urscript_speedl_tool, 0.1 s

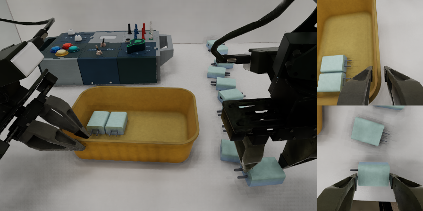R 146 249 194, 1 100 10, 100 -2 8, 47. L -131 253 244, 73 69 1, -11 13 -99, 16. Camera 310, -1 60 80, 100 2 0

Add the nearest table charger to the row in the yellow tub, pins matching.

speedl(in_tool([0.034, -0.030, -0.075, 0.04, 0.01, -0.53]), a=5) # right
rq_move(118) # right
speedl(in_tool([0.006, 0.004, 0.000, -0.01, 0.04, 0.01]), a=5) # left
rq_move(219) # left
